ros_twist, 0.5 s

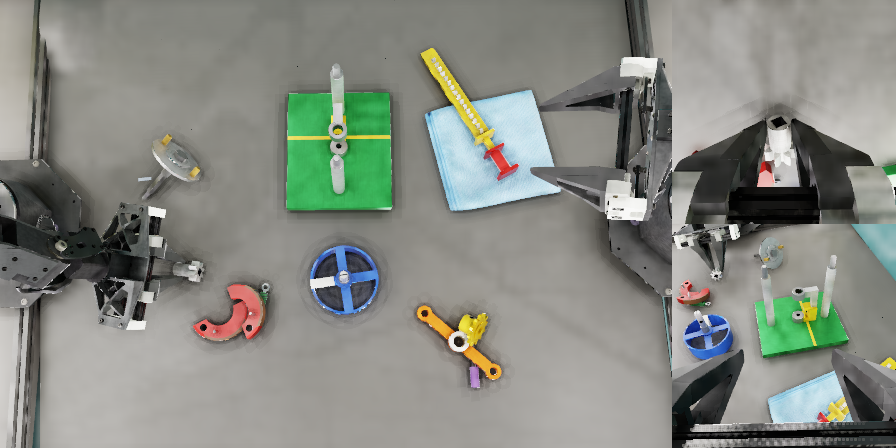R 48 -220 227, 17 92 -36, 98 -19 -1, 62. L -53 227 17, 6 -35 -93, 98 -18 13, 16. Camera -152 -14 805, 20 2 -98, -1 -100 -3

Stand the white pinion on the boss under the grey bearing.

right_twist: {linear: {x: 0.000, y: 0.000, z: 0.000}, angular: {x: 0.00, y: 0.00, z: 0.00}}
right_gripper: {position: 0.062}
left_twist: {linear: {x: -0.003, y: -0.004, z: 0.076}, angular: {x: -0.03, y: 0.01, z: -0.01}}
left_gripper: {position: 0.000}
